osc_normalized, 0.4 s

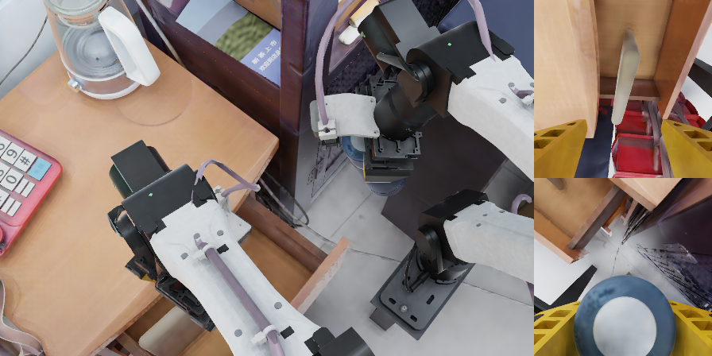R 169 -186 96, 22 8 -97, 69 -72 10, 63. L 221 118 85, 0 16 -99, -100 -8 -2, 70. Camera 39 172 833, 25 -29 -92, -76 -65 0

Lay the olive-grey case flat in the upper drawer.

[0.011, -0.001, 0.001, -0.010, -0.012, 0.049, 0.53, 0.020, -0.008, -0.043, 0.027, 0.004, -0.155, -0.18]
